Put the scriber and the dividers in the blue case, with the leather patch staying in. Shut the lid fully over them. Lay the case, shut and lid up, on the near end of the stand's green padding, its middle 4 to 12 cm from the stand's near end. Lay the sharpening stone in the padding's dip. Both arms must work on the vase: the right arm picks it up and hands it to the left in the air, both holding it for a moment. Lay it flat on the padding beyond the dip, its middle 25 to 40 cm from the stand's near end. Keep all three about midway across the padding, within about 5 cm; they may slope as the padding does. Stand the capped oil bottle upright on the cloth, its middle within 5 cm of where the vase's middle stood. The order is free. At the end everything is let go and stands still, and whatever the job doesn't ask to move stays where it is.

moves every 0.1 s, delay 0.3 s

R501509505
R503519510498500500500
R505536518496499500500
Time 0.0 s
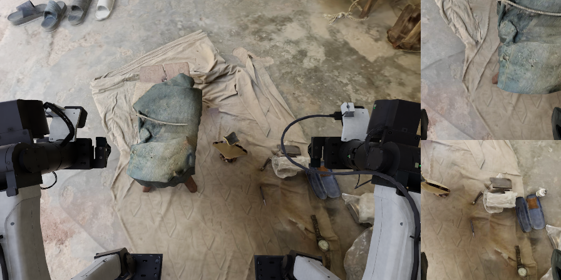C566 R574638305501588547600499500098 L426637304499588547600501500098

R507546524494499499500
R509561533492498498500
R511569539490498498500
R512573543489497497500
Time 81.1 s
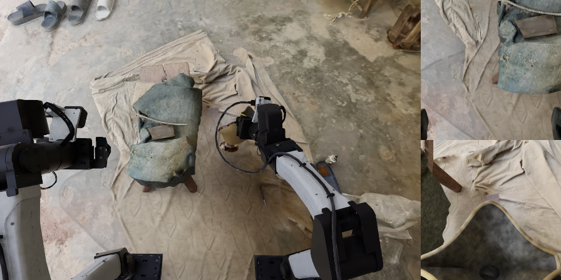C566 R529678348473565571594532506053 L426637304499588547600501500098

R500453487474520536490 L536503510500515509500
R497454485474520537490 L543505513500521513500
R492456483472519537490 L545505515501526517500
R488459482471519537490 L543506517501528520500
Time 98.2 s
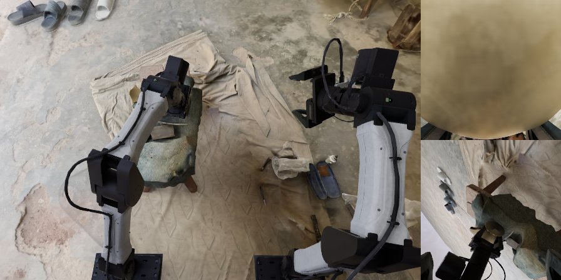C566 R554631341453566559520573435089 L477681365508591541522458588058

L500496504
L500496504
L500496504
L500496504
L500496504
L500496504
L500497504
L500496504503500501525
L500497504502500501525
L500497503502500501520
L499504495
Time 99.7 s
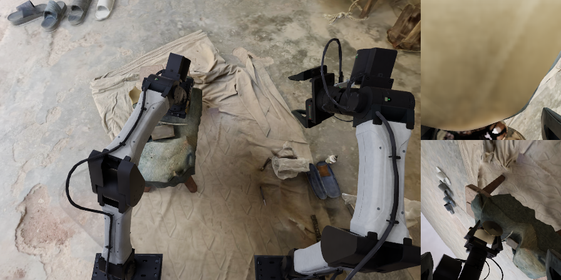C566 R554631341453566558521572434089 L477678368507588547524453585082

R501541495498500492495 L492461465495498500500
R501546493500499488495 L492450459495498499500
R501552492502498480489 L484460459495499499500
R503557494503498474492 L477480460492499500500
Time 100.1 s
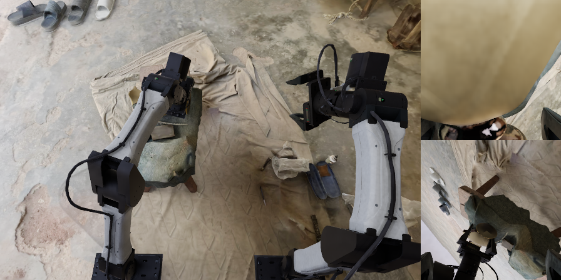C566 R554639341454570554521568430088 L477675367505588547524453585082

R505564495502498469487 L469497467493500498500
R508568497501499465491 L465505474495500495500
R511569498501499463486 L453507475498499495500
R512569499501500462490 L448500475501498494500
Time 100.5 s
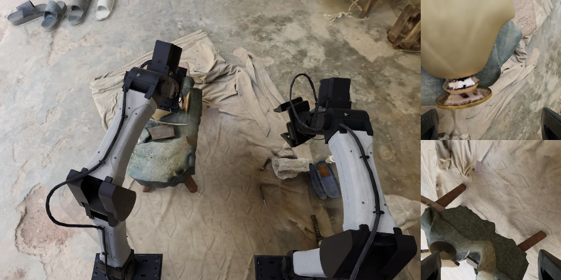C566 R551663335464582545535556425075 L473655362506583556523444580082

R513573500500500462486 L448496471503498494500
R514578500499501462491 L448494470504498494500
R514580499499502464493 L451498469502499494500
R514578499500502466500 L453500468501500494500
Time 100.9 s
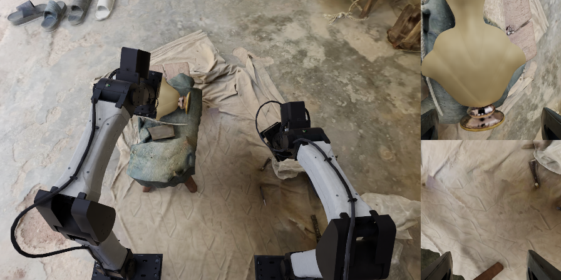C566 R549688330492592537556535425057 L455653356502580560519441579082

R514574502502503472500 L454502469500501493500
R514573503504504477500 L456504468499502493500
R515563507506504486500 L459511471493503492500
R515555509508504492500 L464520475488505491500
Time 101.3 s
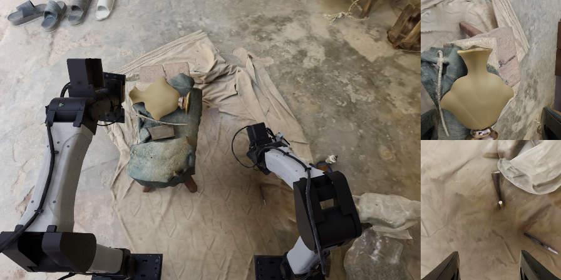C566 R549718326522593528568506427048 L434645350497573568513432573082

R514538514509504496500 L474524481487505490500
R514527516508504497500 L482525486489505490500
R512513513506503498500 L499526491491504491500
R511503511505503498500 L510525494493504491500
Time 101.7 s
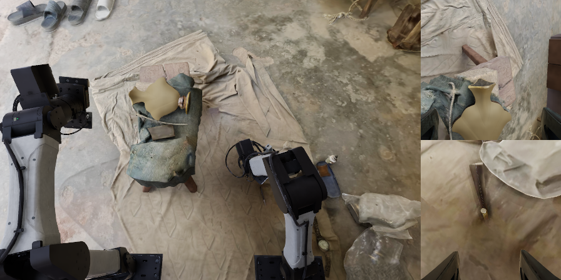C566 R552742324535590527568495427048 L414640344493571570510430571082

R509497509504503498500 L514523495493504491500
R508496506503502497500 L513523495493504491500
R509497504502502497500 L513524494493504491500
R509497503501503497500 L513524495493503491500
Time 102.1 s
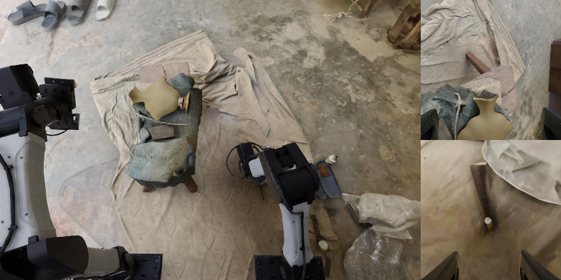C566 R553748326535589530568498426048 L407640343492571570510431572082

R509498502501503497500 L513524494493503491500
R509498502501503497500 L513524494493503491500
R509498501501503497500 L513524494493503491500
R509498501501503497500 L513524494493503491500
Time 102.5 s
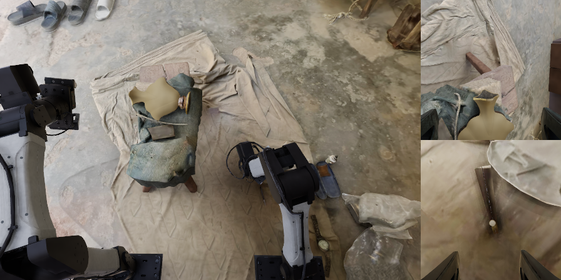C566 R552748327534589531568500427048 L407640343492571570510431572082

R509498501501503497500 L513524494493503490500
R509498501501503497500 L512522495493503491500
R509498501501503497500 L510517495494502493500
R508498500500502497500 L508515496495501494500
R507499500 L507515496495501494500
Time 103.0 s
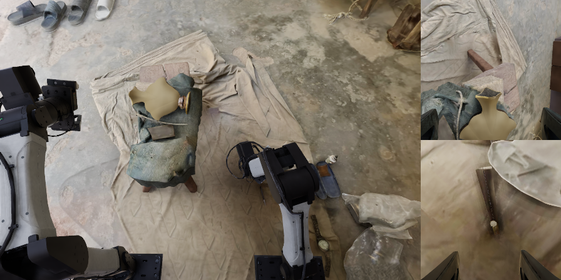C566 R552747327535588532568500426048 L408642342494572569510432573082

R504500500 L507515496495501494500
R502500500 L507515496495501494500
L507515496495501494500
R502501498 L506515496495501494500
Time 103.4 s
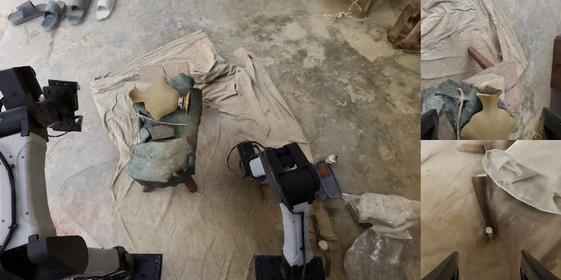C566 R554747328537587532567499426048 L409642342495573569509432573082

R502501498 L505513496495500495500
R502501498 L504512497496500496500
R502501498 L503512497496500496500
R502501498 L504511497496500496500
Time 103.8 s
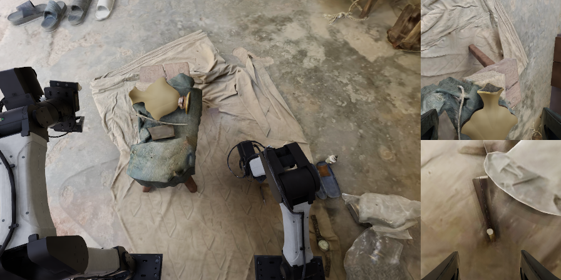C566 R554747328537587532567499425048 L410643342497573568509432573082

R501501498 L503511497496500496500
R501501498 L503510497496500497500
R501501498 L503510497496500497500
R501501498 L503510497496500497500
R501501498 L503510498496500497500
R501501498 L503510498496500497500
R501501498 L503509498497500497500
R501501498 L503507498497500497500
R500501498 L503506498498500497500
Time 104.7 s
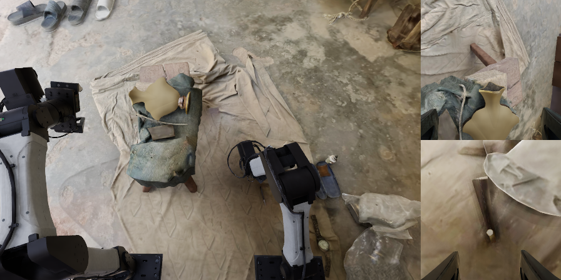C566 R554747328537587532567499425048 L410644342498574567508433574082

L503506499498500497500
L503506499498500498500
L502506499498500498500
L502506499498500498500
L502506499498500498500
L502506499498500498500
L502506499498500498500
L502506499
L502506499
L502504499
L501502499
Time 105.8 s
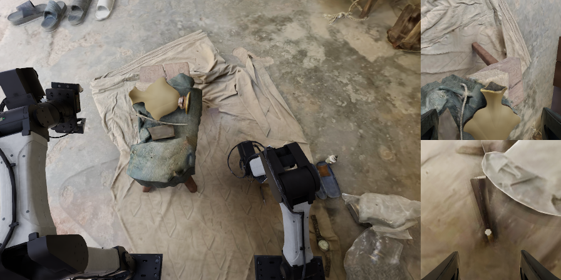C566 R555747328538587531566498425048 L410644341498575566507434575082

hold
hold
R503509506500500501500
R505518511
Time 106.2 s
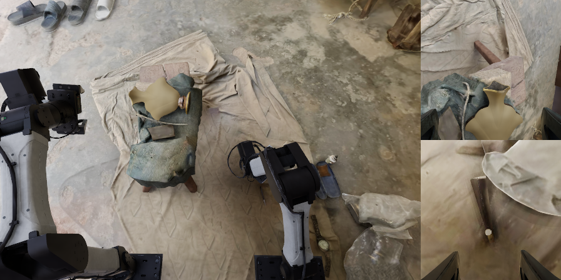C566 R555747328538587531566498425048 L410646341499576565506435576082

R508524512
R509524511
R506519511501499502500
R503515512502499502500
R501510511502498503500
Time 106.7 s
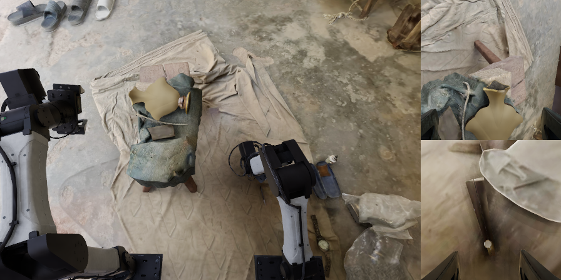C566 R557753329539587529565496424048 L410646341499576565506435576082

R500508509502498502500
R501510503500498502500
R501512501499498502500
R501509496498499502500
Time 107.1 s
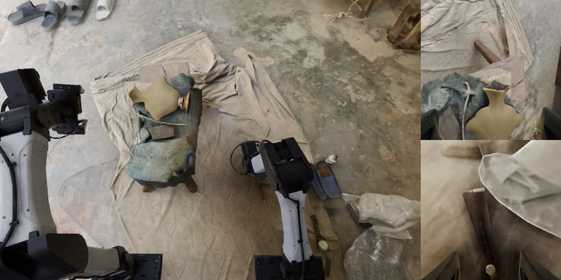C566 R559757332539587530564498423048 L411646341499576565506435576082

R501507492497499502500
R500507490496499502500
R500507490496499502500
R500507490496499502500
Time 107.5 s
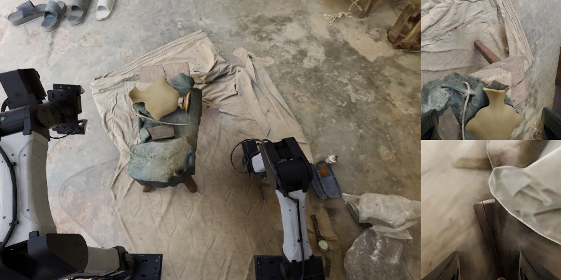C566 R559757335540586533564500423048 L411646341499576565506435576082

R500507490496499502500
R500507490496499502500
R500507491497499502500
R500507492497499502500
R500507492497499502500
R500507492497499502500
R500507492497499502500
R500507491497499502500
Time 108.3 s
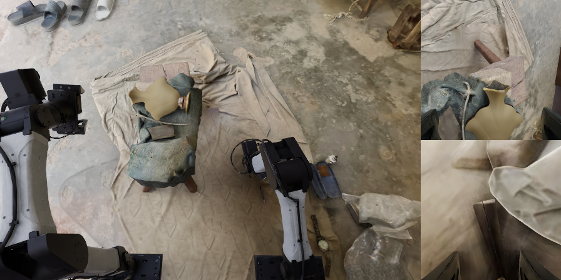C566 R559757335540586533564500423048 L411646341499576565506435576082

R500507492496499502500
R500506492496499502500
R500506492496499502500
R500507491496499502500
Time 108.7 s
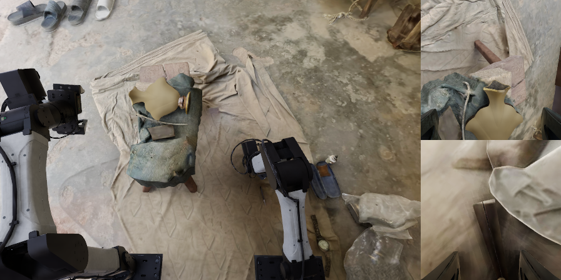C566 R559757335539585534564501423048 L411646341499576565506435576082

R500507491496499502500
R500507492496499502500
R500507492496499502500
R500507491496499502500
R500506492496499502500
R500506492496499502460
R500506492496499502460
R500507491496499501473
R500507490496499501490
R500506491496499501490
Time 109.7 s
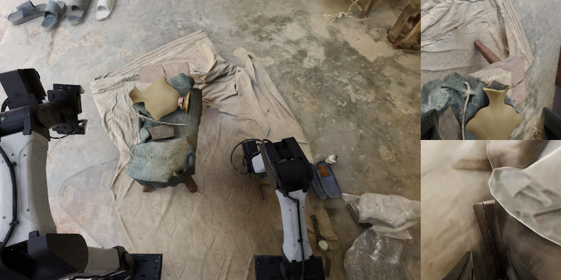C566 R559757335539585534564501423019 L411646341499576565506435576082

R500506491496499501490
R499506491496499501490
R500507491496499501490
R500506491496499501490
R500506491496499501490
R500507491496499501490
R500507491496499501490
R500506491496499501490
R499506491496499501490
R500507491496499501490
R500506491496499501490
R499506491496499501490
R500507491496499501490
R500507491496499501490
R495503487496499501490
R490500483496499501490
R489489481496499501490
R489478480495499501490
R490455485496498501490
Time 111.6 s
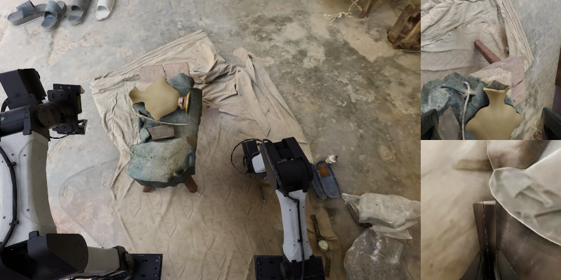C566 R559757335539585534564501423010 L411646341499576565506435576082

R492434497500497501490
R500415507504490502490
R508408508506482502490
R527420499504475501490
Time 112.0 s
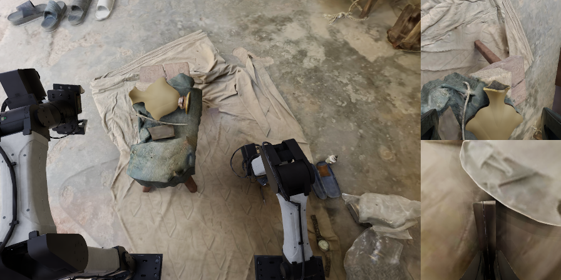C566 R559753326540588526565493424010 L411646341499576565506435576082

R543434492501470500490
R557453488500463499490
R562462489502456499490
R566475493504451500490
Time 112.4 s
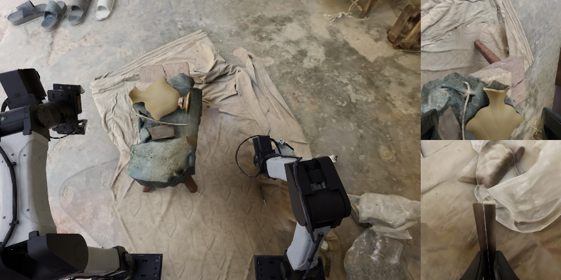C566 R564728326533588534574499433010 L411646341499576565506435576082

R566483498507447500490
R565493503509445499491
R564501506511445499491
R561513508511449498491
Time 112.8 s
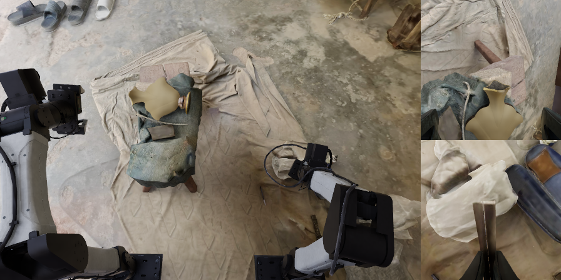C566 R590722315519592535590498456010 L411646341499576565506435576082

R558521506511454498491
R544526506510465498491
R534528507509475498491
R518523509508483498491
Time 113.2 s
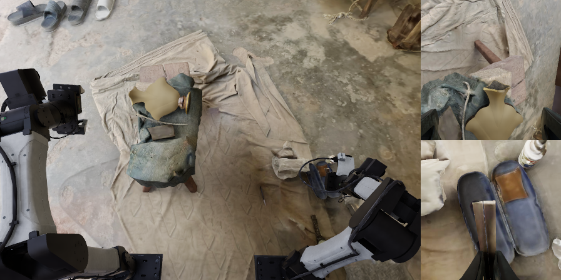C566 R617728310500591541600503493010 L411646341499576565506435576082

R510517513508488497491
R506504514508492497491
R507494516509495497491
R508488518509496496491
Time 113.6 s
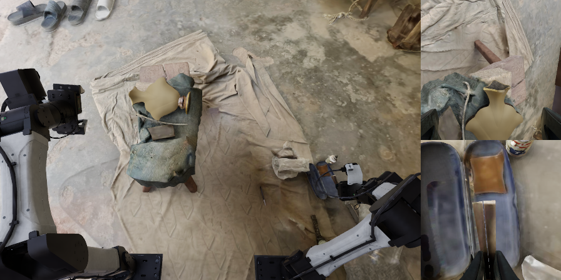C566 R628741307491591541599504512010 L411646341499576565506435576082

R508487518509497497491
R507488516508497497491
R506488515507498498491
R506488515507498498491
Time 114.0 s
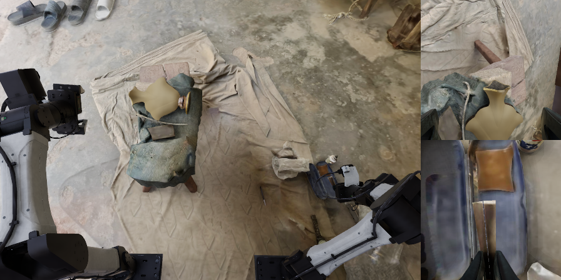C566 R627744307489590542599504516010 L411646341499576565506435576082

R506488515507498498491
R506488515507498498491
R506488515507498498491
R506488515507498498491
R505489513506498498491
R503492509504498498491
R502494505503499499491
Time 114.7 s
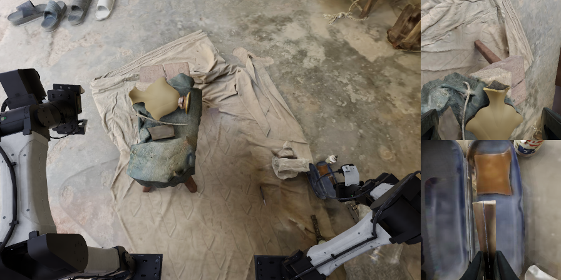C566 R628744308490589543598503517010 L411646341499576565506435576082

R502495504
R502495503
R501495503
R502496503
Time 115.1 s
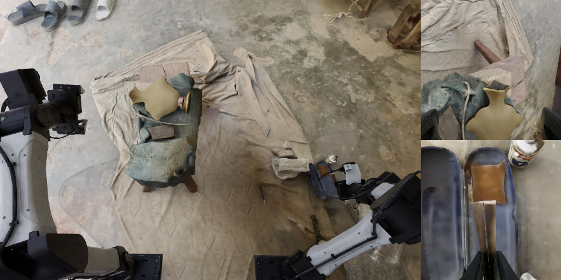C566 R629743310490588546598502518010 L411646341499576565506435576082

R501496503
R501496503
R502496503
R502496502
R502496502
R501496502
R501496503
R501496503
R503505505502499498491
R505514507502498497491
R504521507502498498491
R501526505
R499526504
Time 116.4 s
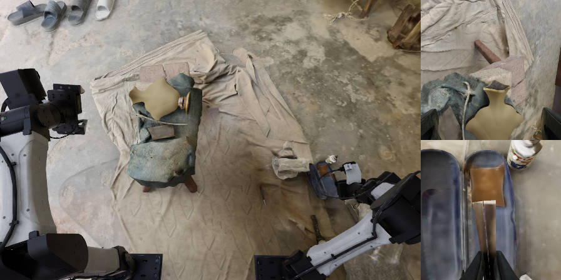C566 R629743311490587547598501518010 L411646341499576565506435576082

R500524504
R500519505501498499491
R500515505
R499511504
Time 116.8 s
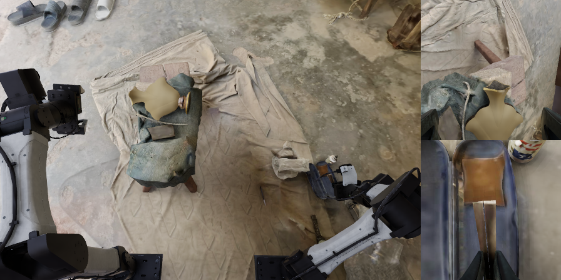C566 R630751311490587547598501519010 L411646341499576565506435576082

R498509503
R497509502
R496510502
R497506500500500501491
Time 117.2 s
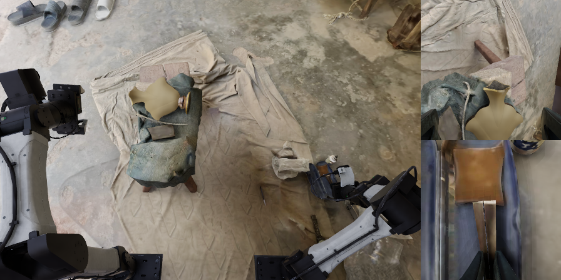C566 R630756311490587548598500520010 L411646341499576565506435576082

R498504497499501501491
R498504497
R497504497
R497504497
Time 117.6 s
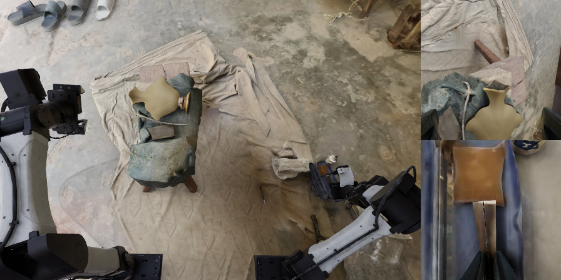C566 R630757312490587549598500520010 L411646341499576565506435576082

R497504497
R497504497
R497504497
R497504497
R497504497
R497504497
R497503497
R498503497
R498503497
R498503497
R498503497498501501514
R498503497498501501512
R498503497498500501509
R499501498
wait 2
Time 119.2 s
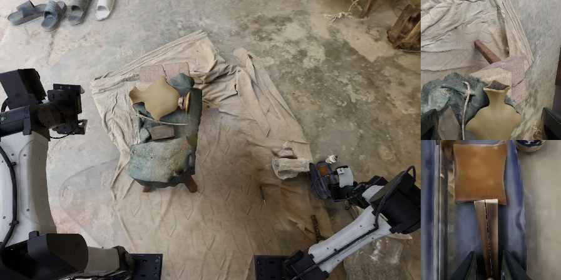C566 R630758312490587548598501520022 L411646341499576565506435576082

R500489499
R500478499
R501463500499501499500
R502447502499503499500
R506447513498513499508
R508457522496522499508
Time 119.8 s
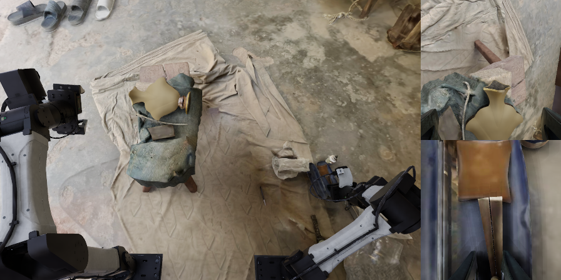C566 R629757311489587547598502519021 L411646341499576565506435576082

R503472526492531502513
R501480525490538503509
R506478524489543503513
R514472525491546500509
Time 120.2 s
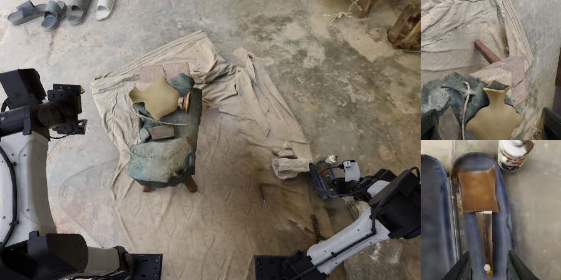C566 R629746314493589546600504508031 L411646341499576565506435576082

R518467525491547499514
R516465524491547499509
R514464523491547499512
R510466521490547500507
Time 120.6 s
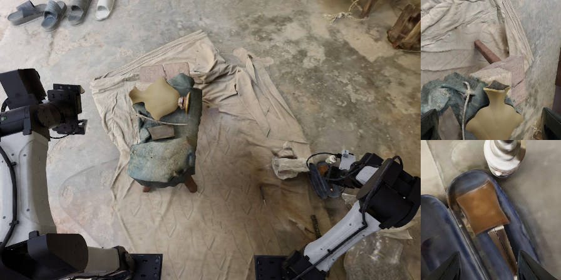C566 R626745320502594533595508471048 L411646341499576565506435576082

R506470518490544501500
R503476515489542502500
R501491509489530502500
R500501504490520502500
